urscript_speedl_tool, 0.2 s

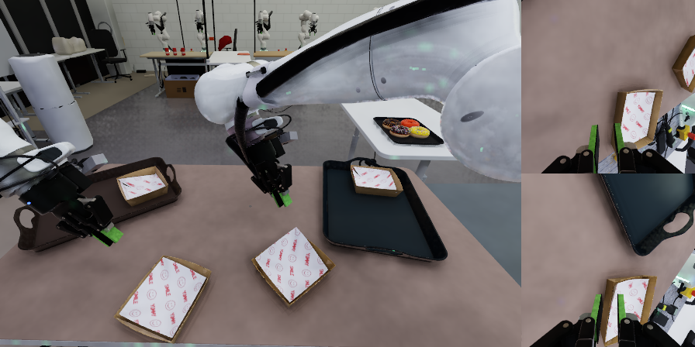R 58 393 450, 44 81 -38, 60 -58 -55, 22. L -317 393 332, 56 83 -7, 82 -56 -9, 22. Camera 493, 0 57 82, 100 0 0

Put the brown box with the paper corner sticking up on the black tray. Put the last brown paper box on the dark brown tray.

speedl(in_tool([-0.130, -0.010, 0.000, 0.02, -0.18, 0.23]), a=5) # right
rq_move(192) # right
speedl(in_tool([-0.090, 0.056, 0.057, 0.00, -0.19, 0.33]), a=5) # left
rq_move(191) # left
